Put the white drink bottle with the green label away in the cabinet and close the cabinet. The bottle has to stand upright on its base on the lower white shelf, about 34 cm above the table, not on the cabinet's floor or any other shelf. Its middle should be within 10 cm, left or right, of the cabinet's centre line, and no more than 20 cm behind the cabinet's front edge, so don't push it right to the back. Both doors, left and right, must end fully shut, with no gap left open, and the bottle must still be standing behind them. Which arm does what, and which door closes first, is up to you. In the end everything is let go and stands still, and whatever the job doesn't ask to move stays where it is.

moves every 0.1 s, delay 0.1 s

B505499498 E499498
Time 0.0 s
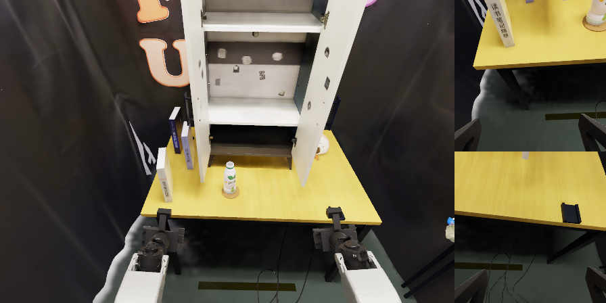C540 R594682362513562577598481499090e581650212 L446682362495561579599511497089e451650211 E500540

R499502499 L497500501 B510499498
R499502499 L497501501 B515498498
L498500501 B518498498
B519497498
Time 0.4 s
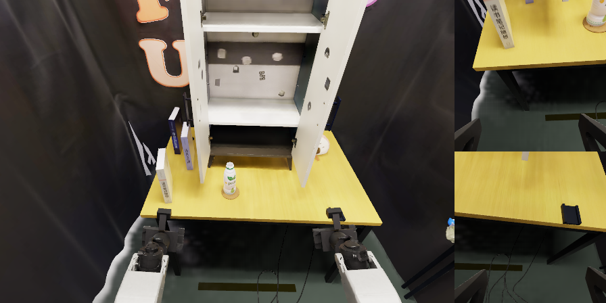C540 R594682362513562577598481499090e581650212 L446682363496561579599511497089e452650211 E500540

B520497498
B520496498
B520496498
B520496498
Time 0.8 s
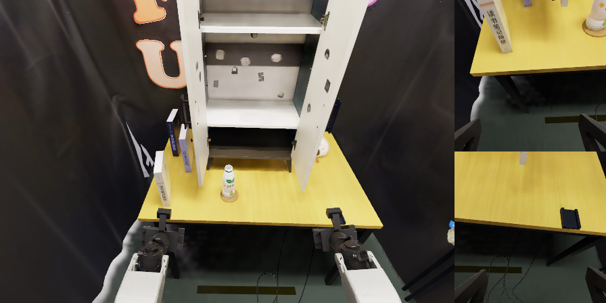C540 R594689365513562577598481499090e582657214 L446689364495561579599511497089e452658213 E500540

B520497498
B520497498
B520497498
B520497498
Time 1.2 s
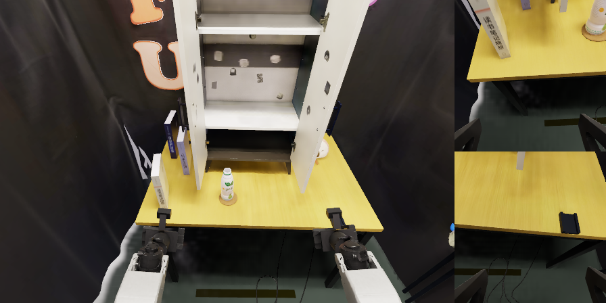C540 R591691362513562577598481498090e578659211 L443691363496561579599511496089e448659211 E500540

B520496498
B520496498
B520496498
B520497497
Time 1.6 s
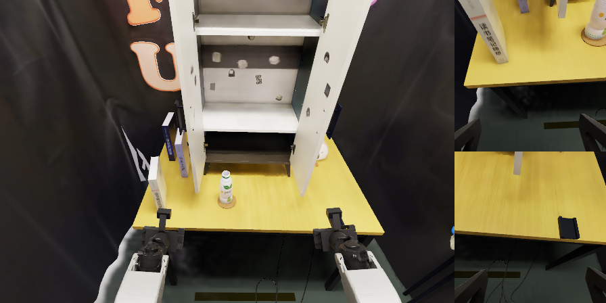C540 R591683360513562577598481498090e577651209 L443683361496561579599511496089e447651210 E500540

B520497497
B519497498
B519497498
B519496498
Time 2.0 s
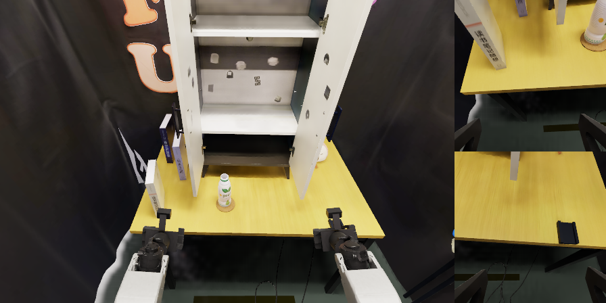C540 R592689362513562577598481498090e578657212 L444689364496561579599511496089e449658212 E500540

B520496498
B520496498
B520497498
B520497498
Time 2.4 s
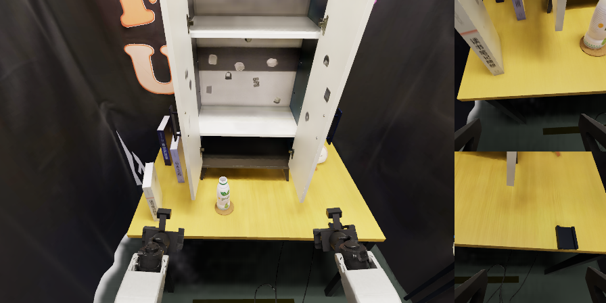C540 R597686363513562577598481499090e584654213 L449686363495561579599511497089e455655212 E500540

B520497498
B520497498
B520496498
B520496498
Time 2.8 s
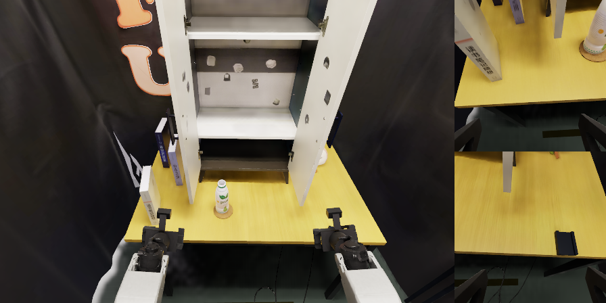C540 R598687363513562577598481499090e585655213 L450687363495561579599511497089e456656212 E500540

B520496497
B520497497
B520497498
B520497498
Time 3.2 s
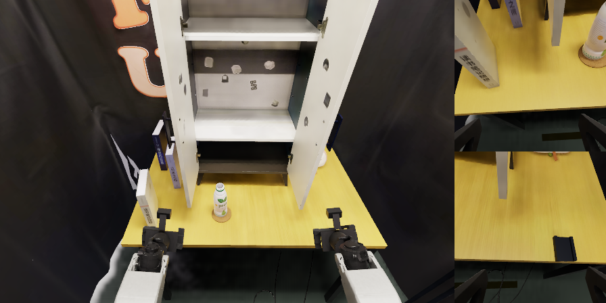C539 R594685367512562577598481500090e583653216 L446685366495561579599511498089e453654214 E500540

B520497498
B520496498
B520496498
B520496498
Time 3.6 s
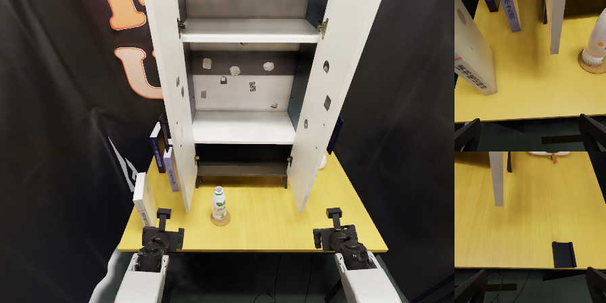C540 R595688363512562577598481499090e583656213 L447688363495561579599511497089e454657211 E500540

B520497498
B520497498
B519497498
B519497498
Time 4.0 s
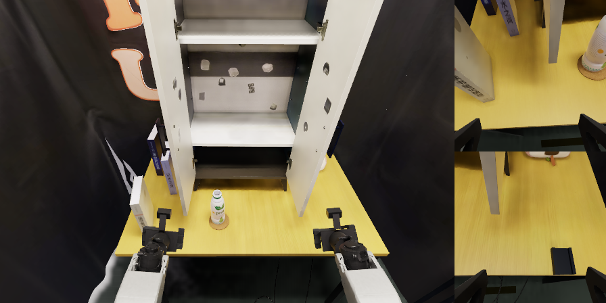C540 R591693364512562577598481499090e580661213 L444692363495561579599511498089e451661211 E500540

B519496498
B520496498
B520496497
B520497497
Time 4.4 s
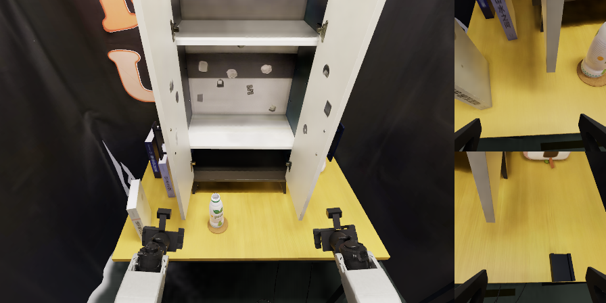C540 R592687363513562577598481498090e578655213 L444687364496561579599511496089e449655212 E500540

B520497498
B520497498
B520497498
B520497498
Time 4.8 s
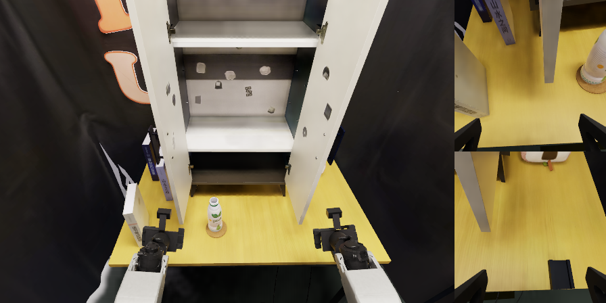C539 R594687365512562577598481500090e583655215 L447687364495561579599511498089e454656213 E500540

B520496498
B520496498
B520496498
B520497498
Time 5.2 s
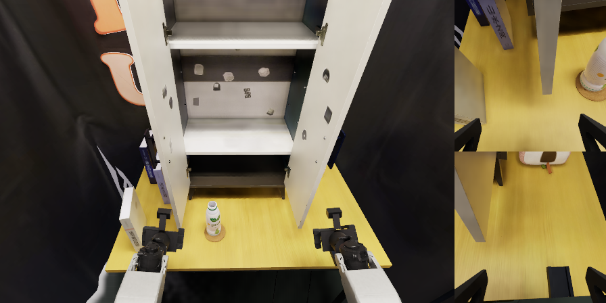C540 R593687366512562577598481499090e582655215 L446686365495561579599511498089e452655214 E500540

B515497498
B510498499
B505499499
hold
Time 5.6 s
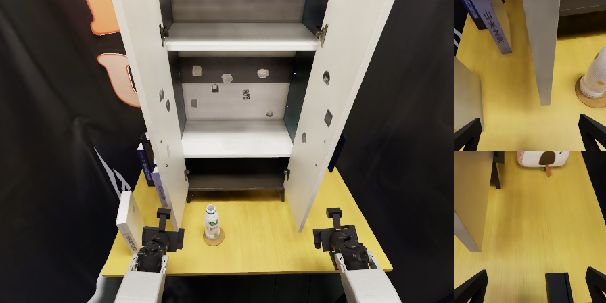C540 R593686363513562577598481498090e580654212 L446686364496561579599511496089e451655212 E500540

hold
hold
L511504500501501499500
L523508499502501498500
L534511499503502498500
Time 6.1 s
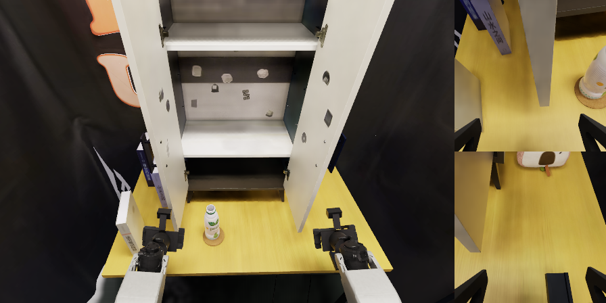C540 R595690363513562577598481499090e582658212 L449690363496560580599511497089e454658211 E500540

L540513499503503497500
L535514498502502497500
L531514502503502497500
L533512507504502497500
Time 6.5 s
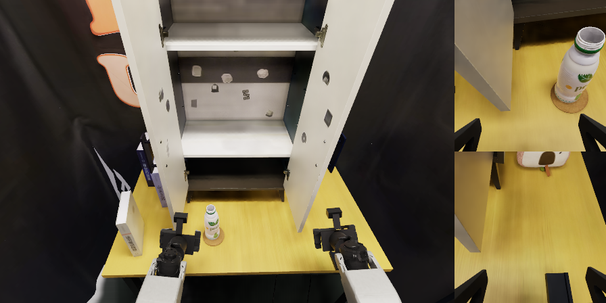C540 R595690363513562577598481499090e582658212 L463694364501557583600507494089e460659210 E500540

L531512508503502497500
L522507505502502498500
L516502508502502498500e497500507
L513502510503502498500e495500508
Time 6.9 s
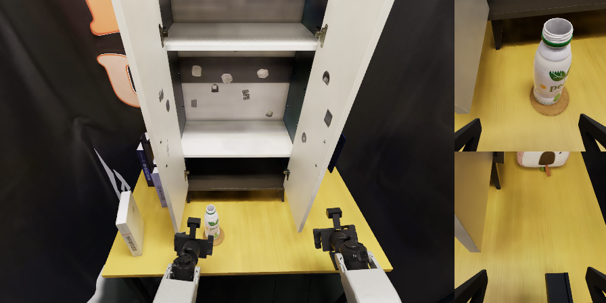C540 R595690363513562577598481499090e582658212 L474699365505554584600504491089e465659211 E500540

L509502511503502498500
L509504507502501498500
L509503505502501498500
L510502505
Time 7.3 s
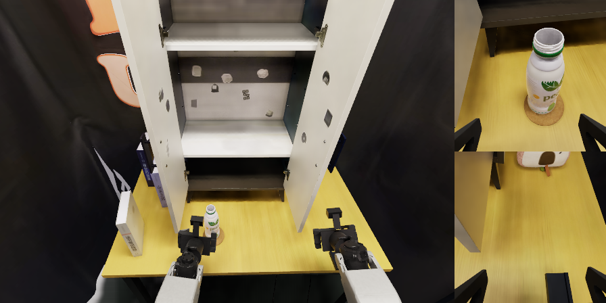C540 R595690363513562577598481499090e582658212 L477700368507551586599502490089e464659214 E500540

L510501505501501499500e495500505
L508500505502501498500e494500506
L506500505
L501502504501501500500
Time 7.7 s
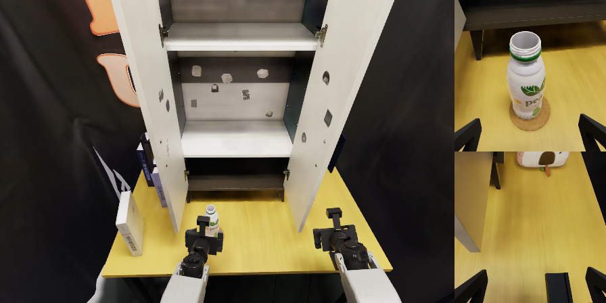C540 R595690363513562577598481499090e582658212 L483701369512549586599499487089e464658215 E500540

L500501503
L499499503
L499499502
hold
